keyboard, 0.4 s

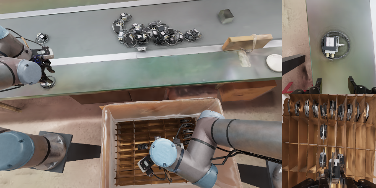R 39 761 -2, 0 100 0, 10 0 -99, 24. L -504 648 362, 3 100 1, 0 -1 100, 52. Camera 737, -6 93 36, 100 6 0

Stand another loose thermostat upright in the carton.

R> x24 L> x1
